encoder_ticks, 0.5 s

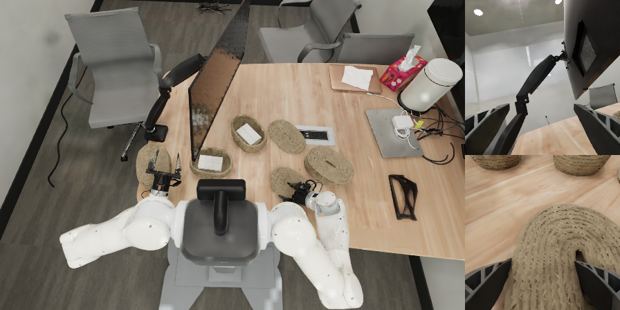R joints -138 -53 117 -114 9 13 53, 256 -288 25, 47 53 -70, 75 -66 0, 70. L joints 118 -25 -57 -111 4 -43 61, 348 257 206, 92 -18 36, -8 -96 -26, 79. Camera -160 -29 1204, 46 0 -89, 3 -100 1
482,1440,3376,755,2153,2194,2652,70,3395,1759,1394,787,2096,1562,2746,79

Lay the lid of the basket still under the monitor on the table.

496,1437,3350,785,2142,2173,2642,58,3395,1759,1394,787,2096,1562,2746,79
